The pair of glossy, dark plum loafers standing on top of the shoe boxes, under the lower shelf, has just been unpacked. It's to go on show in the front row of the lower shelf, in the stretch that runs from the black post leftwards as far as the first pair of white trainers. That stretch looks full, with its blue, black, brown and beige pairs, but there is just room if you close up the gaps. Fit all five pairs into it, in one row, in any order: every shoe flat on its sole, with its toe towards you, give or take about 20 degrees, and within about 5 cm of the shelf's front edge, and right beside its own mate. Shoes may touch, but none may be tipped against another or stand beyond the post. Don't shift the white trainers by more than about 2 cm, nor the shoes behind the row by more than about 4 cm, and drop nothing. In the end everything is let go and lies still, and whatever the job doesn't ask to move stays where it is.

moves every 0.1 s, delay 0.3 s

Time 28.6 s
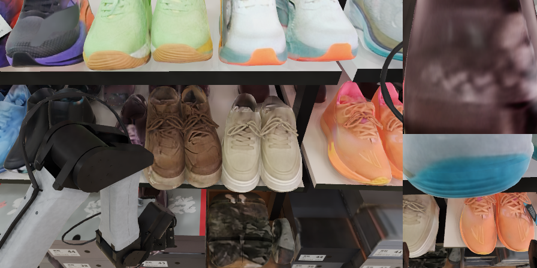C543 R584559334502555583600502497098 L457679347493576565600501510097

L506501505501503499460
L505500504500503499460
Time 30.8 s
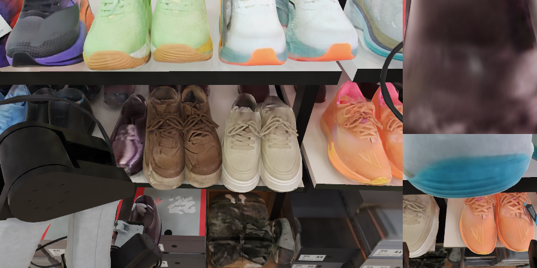C543 R584559334502555583600502497098 L452667318499583556600504495063

L470431492513492507490
L466423503515493509490
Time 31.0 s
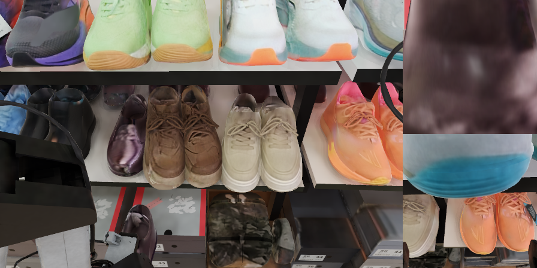C543 R584559334502555583600502497098 L451661308500584555600505492063

L466419510516494509490
L469417512517495508490
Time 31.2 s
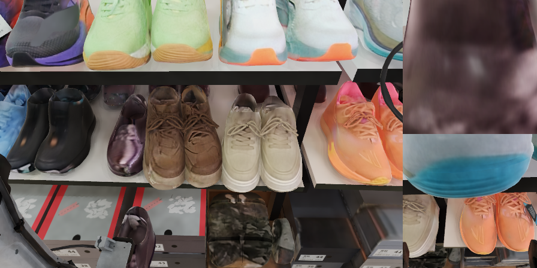C543 R584559334502555583600502497098 L451653303502583556600503491063

L475424514515499506490
L480430516514502504490
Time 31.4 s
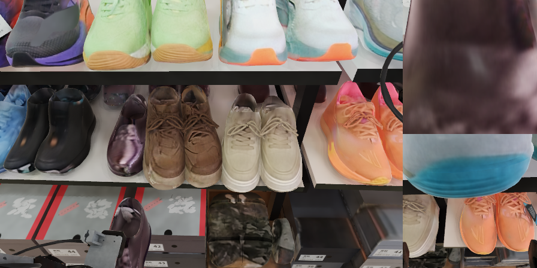C543 R584559334502555583600502497098 L450638302503580559600501493063

L482443535516506500490
L483451553519508496490
